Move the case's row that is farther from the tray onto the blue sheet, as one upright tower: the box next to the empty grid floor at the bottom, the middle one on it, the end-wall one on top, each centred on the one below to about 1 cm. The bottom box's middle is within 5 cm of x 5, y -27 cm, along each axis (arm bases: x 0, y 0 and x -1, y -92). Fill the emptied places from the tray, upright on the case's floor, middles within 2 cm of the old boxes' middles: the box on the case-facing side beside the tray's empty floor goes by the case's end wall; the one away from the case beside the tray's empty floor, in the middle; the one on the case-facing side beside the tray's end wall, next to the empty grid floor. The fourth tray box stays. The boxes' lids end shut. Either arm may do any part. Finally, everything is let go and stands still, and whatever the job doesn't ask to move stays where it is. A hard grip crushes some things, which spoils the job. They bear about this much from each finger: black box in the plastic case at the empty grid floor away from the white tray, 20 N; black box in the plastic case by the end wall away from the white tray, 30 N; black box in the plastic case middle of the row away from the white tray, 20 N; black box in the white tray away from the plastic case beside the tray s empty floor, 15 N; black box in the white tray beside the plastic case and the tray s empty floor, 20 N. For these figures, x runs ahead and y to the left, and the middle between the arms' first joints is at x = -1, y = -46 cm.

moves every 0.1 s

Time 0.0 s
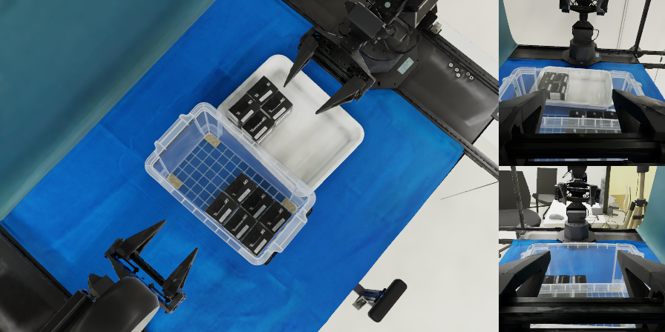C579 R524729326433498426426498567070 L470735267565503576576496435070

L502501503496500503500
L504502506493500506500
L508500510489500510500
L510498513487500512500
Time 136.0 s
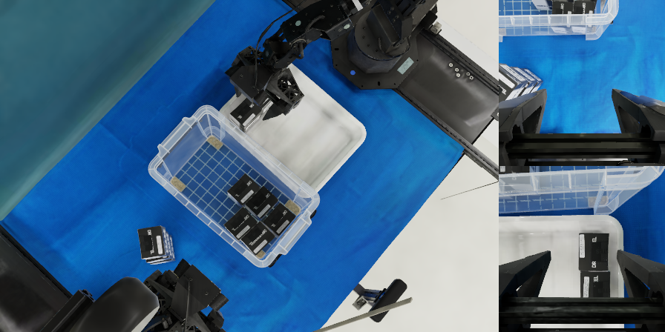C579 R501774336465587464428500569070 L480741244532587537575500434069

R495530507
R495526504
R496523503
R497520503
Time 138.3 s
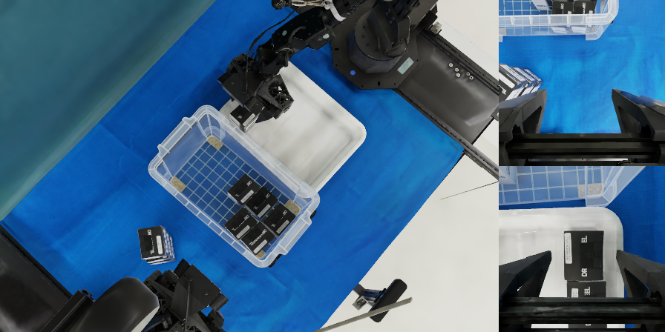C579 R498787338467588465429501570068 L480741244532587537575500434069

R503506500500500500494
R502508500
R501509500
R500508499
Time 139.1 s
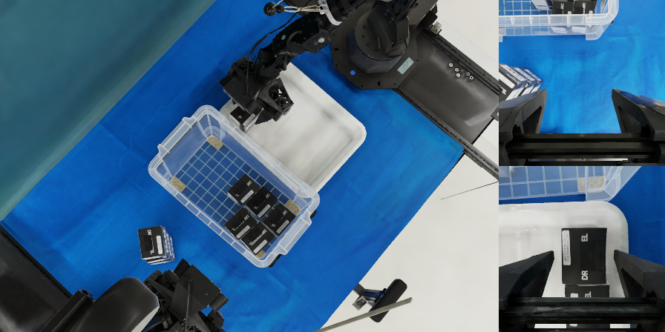C579 R498792339466588465429501571063 L480741244532587537575500434069

R501508499
R500508498
R500508498
R501505498
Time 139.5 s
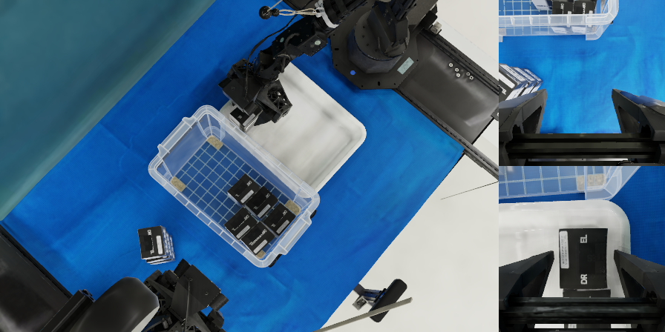C579 R498795339466588465429501571063 L480741244532587537575500434069

R501502498
R501500498
R502501498
R502501499
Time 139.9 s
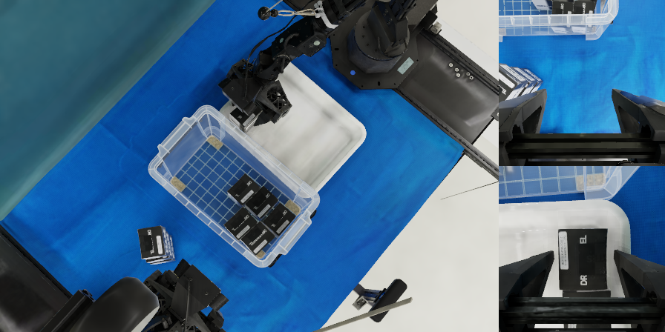C579 R497796339466588466430501571063 L480741244532587537575500434069

R502500498
R502500498
hold
hold
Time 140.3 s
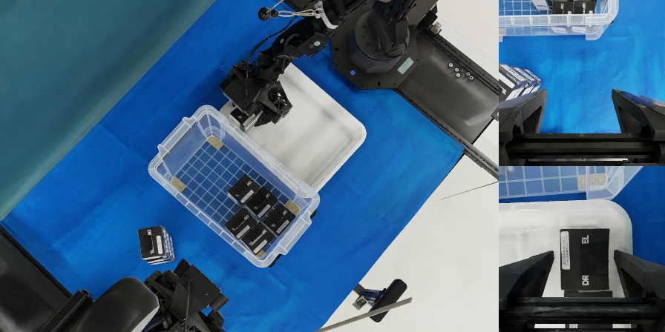C579 R498796338466588465429501571063 L480741244532587537575500434069

hold
R501500500500500499495
R501500500500500499495
R500500500500500500491
R499499500500500500491
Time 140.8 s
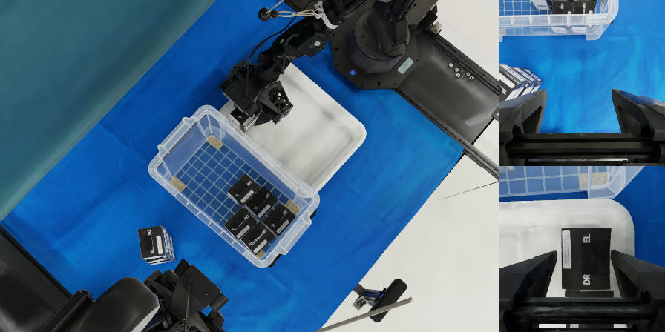C579 R498796338467588465429501570056 L480741244532587537575500434069

R499499500500500500491
R500499500500500500491
R499499500500500500493
hold
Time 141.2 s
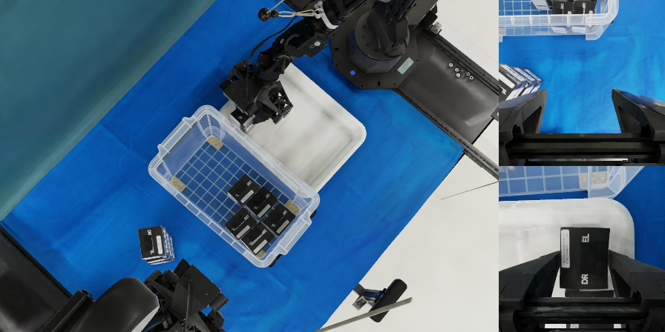C579 R498796338467588465429501570047 L480741244532587537575500434069

hold
R499498499
R497492500500500500506
R496484499
R495470499
R495460500
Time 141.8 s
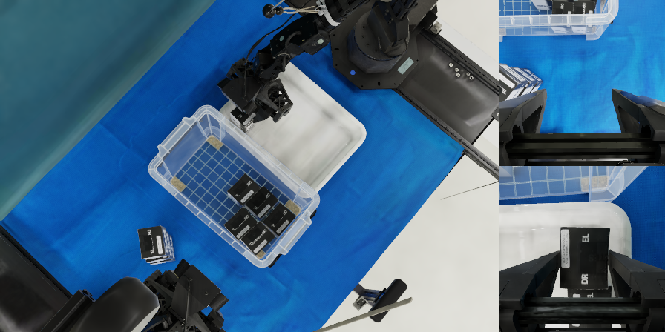C579 R498792338469589466429502570047 L480741244532587537575500434069

R497446500
R497436500
R499430498
R500430497
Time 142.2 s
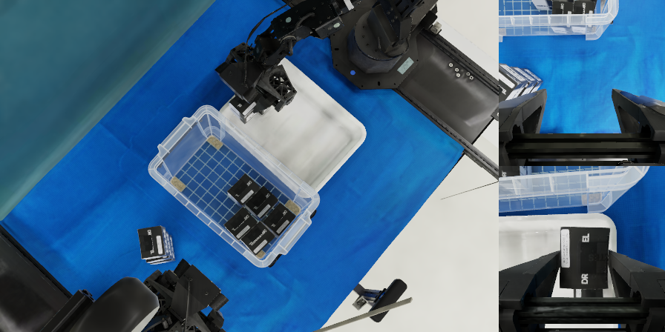C579 R499770338469589466429502570047 L480741244532587537575500434069

R501430492
R501431488
R495440472
R489449459499497502500
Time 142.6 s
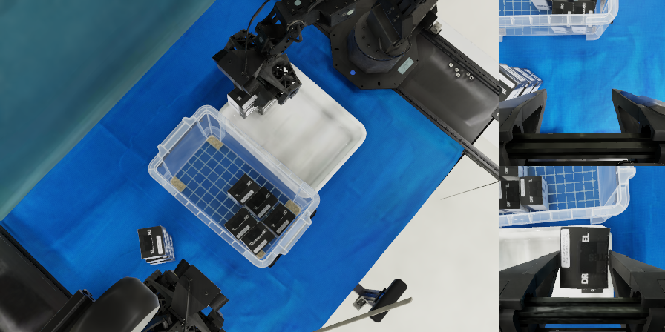C579 R498748332468588466429502571047 L480741244532587537575500434069

R485471454499496501500
R483487456500496501500
R482497460
R487496471
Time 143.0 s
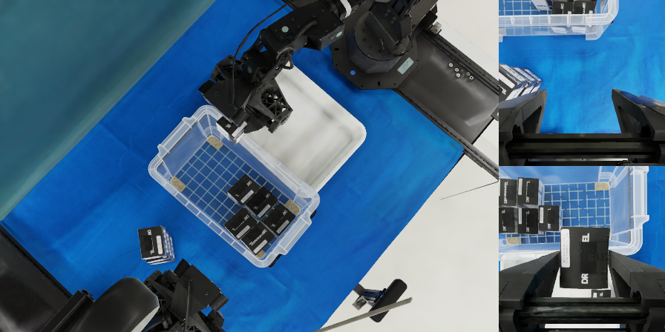C579 R494744317469588465426502568047 L480741244532587537575500434069

R488497470499498501500
R485498466
R483499460499497501500
R488497471
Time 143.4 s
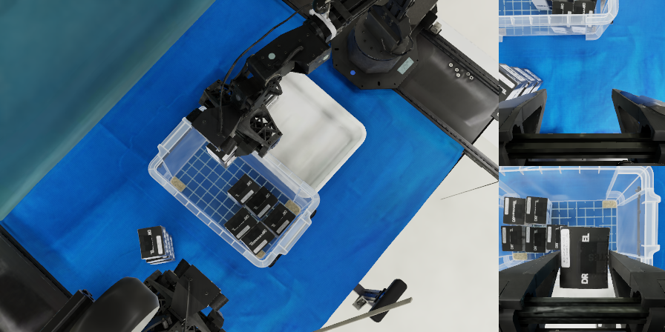C579 R489744308470589464425502566047 L480741244532587537575500434069

R488503473
R486508470499499501500
R484512464499498501500
R489506474498498502500
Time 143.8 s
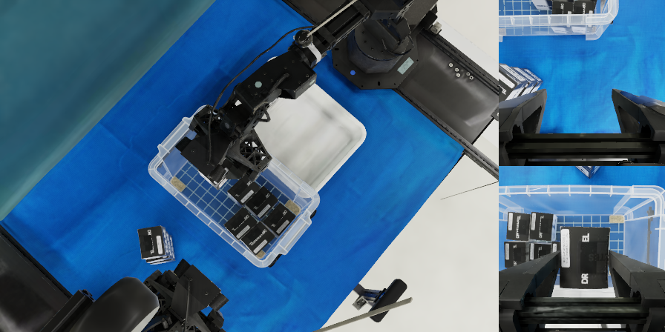C579 R485749297472589464424502564047 L480741244532587537575500434069

R492513482
R491522487
R491532486
R495524490
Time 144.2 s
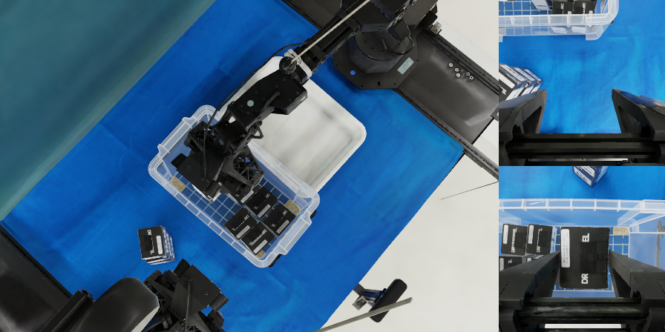C579 R482758292471588463423501564047 L480741244532587537575500434069

R497526493
R498530494
R498532495
R498527495
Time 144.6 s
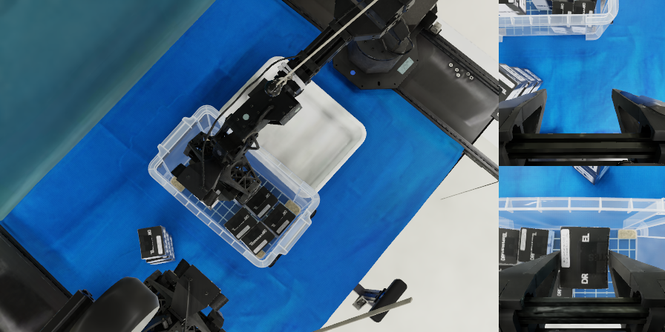C579 R481768290470588463424502565047 L480741244532587537575500434069

R500516497
R499512497
R500511498
R500512498
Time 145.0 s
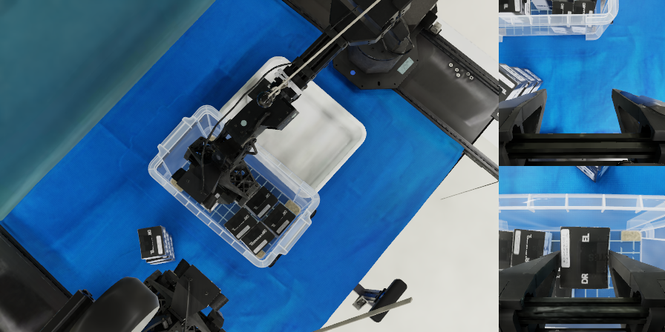C579 R480774290470588463424502565047 L480741244532587537575500434069

R500509498
R500508498
R501507498
R500507499
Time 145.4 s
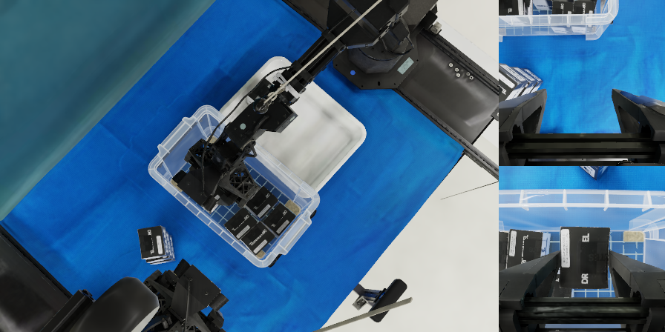C579 R480778289470588463424502565047 L480741244532587537575500434069

R500506498
R500505498
R501502499
hold
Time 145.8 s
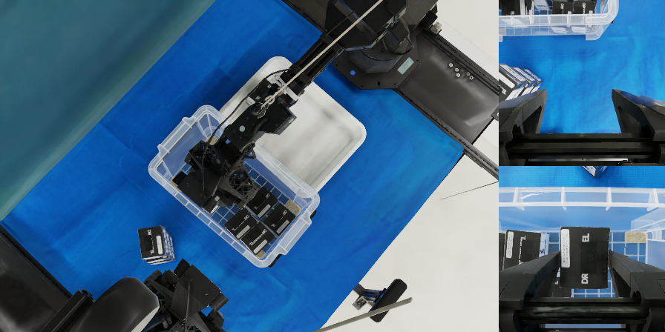C579 R480780289470588463424502565047 L480741244532587537575500434069

R501498499
R501498499
R501498499
R500497500
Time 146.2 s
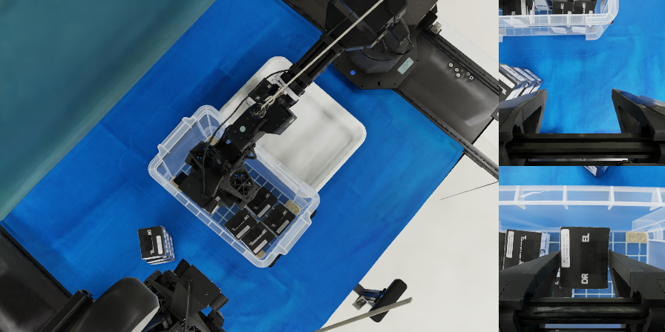C579 R480780289470588463424502564047 L480741244532587537575500434069

R500497500
R500497500
R500497500
R499497500
R500497500
R500497500
R500498500
R500498500
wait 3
R500504500
R501508500500499500500
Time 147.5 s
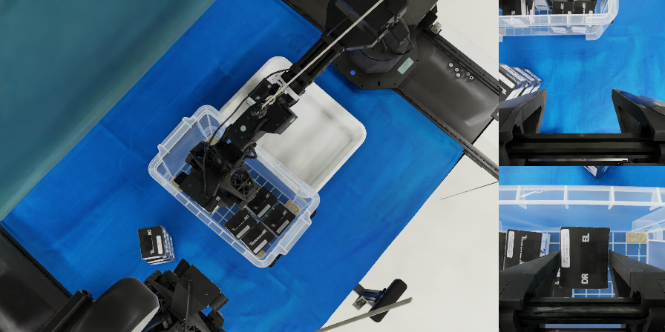C579 R480780289470588462423502564047 L480741244532587537575500434069

R502511499
R503515499501498499500
R503519499
R503523500
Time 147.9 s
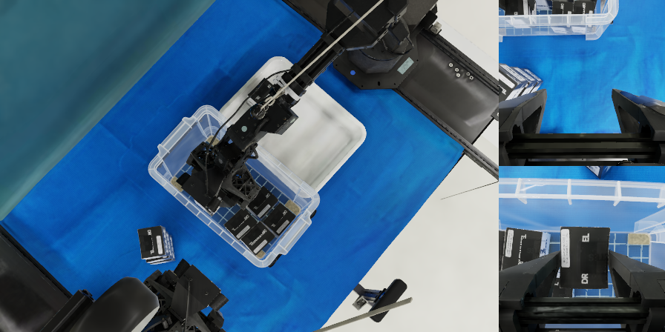C579 R480782289470587461422501563047 L480741244532587537575500434069

R503527501
R503528501
R502523500
R502521500
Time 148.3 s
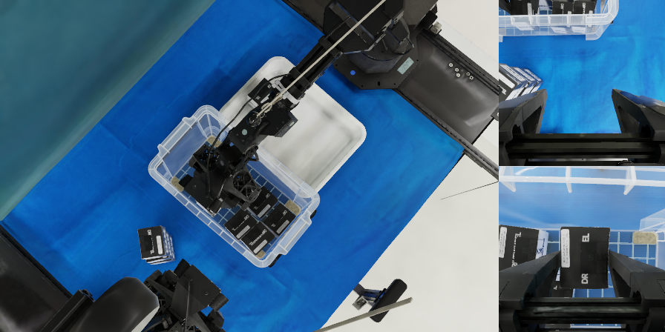C579 R481787289470587461422501563047 L480741244532587537575500434069

R502521500
R501520500
R502518500
R502517500
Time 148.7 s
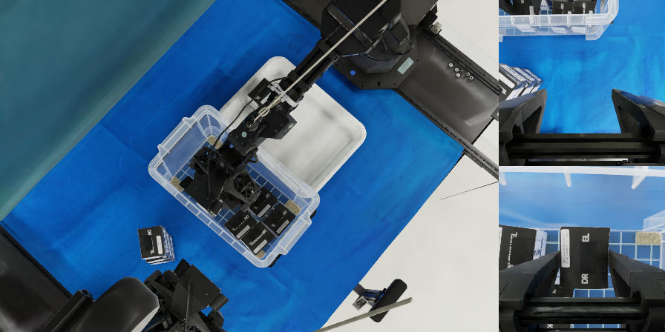C579 R481790289470587461422501563047 L480741244532587537575500434069

R501518500
R501520500
R502519500
R501515500
